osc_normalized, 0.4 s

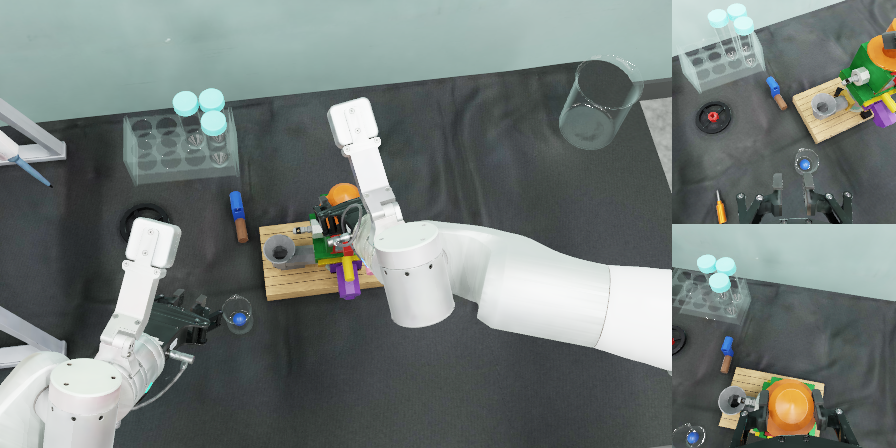R 550 8 196, 70 17 -69, 24 -97 1, 40. L 447 203 173, 66 -27 -71, -38 -92 -1, 19. Camera 86 69 1083, 44 -5 -90, -11 -99 0

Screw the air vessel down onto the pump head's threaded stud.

[-0.002, 0.007, -0.002, 0.013, 0.002, -0.402, -0.10, 0.000, 0.000, 0.000, 0.000, 0.000, 0.000, 0.46]
